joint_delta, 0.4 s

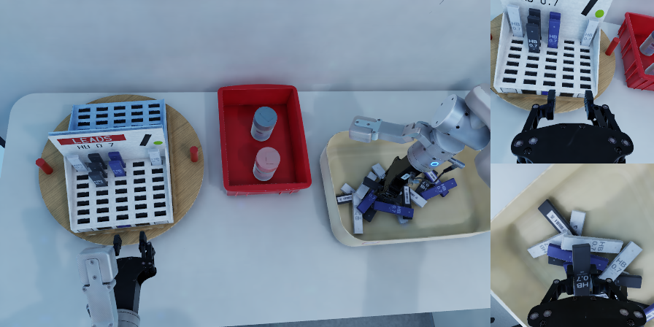R joints 94 15 -124 -39 53 42 69, 550 -172 72, -10 14 -99, 87 -47 -15, 19. L joints -105 91 135 -133 -93 -8 41, 426 325 155, 88 2 -47, 10 -99 14, 35. Camera 300 203 868, 35 -10 -93, -3 -99 10

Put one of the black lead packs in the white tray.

R542560536440544543499487 L542418531489473314494501
